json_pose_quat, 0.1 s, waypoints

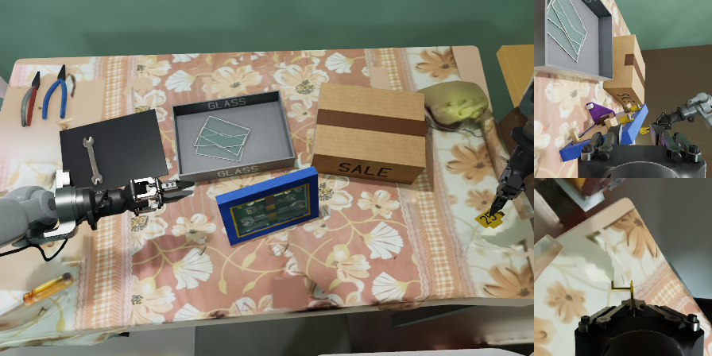R 383 -461 102, -43 10 -90, -72 56 41, 4. L 431 173 168, 25 -94 -22, 3 -22 97, 41. Camera 117 26 916, 41 -1 -91, -4 -100 0
{"right": {"position": [0.383, -0.461, 0.102], "rotation": [0.172, 0.443, -0.867, -0.147], "gripper": 0.004}, "left": {"position": [0.431, 0.173, 0.168], "rotation": [0.616, 0.777, 0.089, 0.090], "gripper": 0.041}}

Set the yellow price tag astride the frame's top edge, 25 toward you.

{"right": {"position": [0.389, -0.409, 0.121], "rotation": [0.149, 0.451, -0.863, -0.173], "gripper": 0.000}, "left": {"position": [0.430, 0.172, 0.169], "rotation": [0.616, 0.777, 0.090, 0.091], "gripper": 0.042}}
